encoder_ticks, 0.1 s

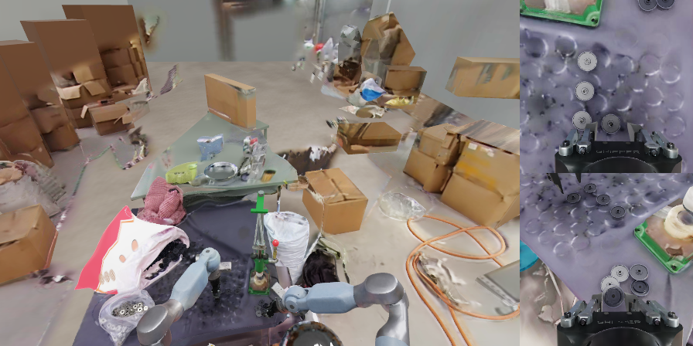R joints 33 67 -93 93 109 -24 17, 512 64 36, 29 42 -86, 77 -63 -5, 31. L joints -13 -50 49 -60 5 24 79, 594 296 39, 1 -4 -100, -100 -7 -1, 44. Camera -151 98 1282, 84 -1 -55, -2 -100 0
2426,2814,991,3105,3292,1777,2238,31,1898,1477,2611,1366,2108,2322,2945,44

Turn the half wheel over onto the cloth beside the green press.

2408,2767,1003,3070,3282,1806,2111,20,1934,1544,2551,1310,2032,2271,2903,44
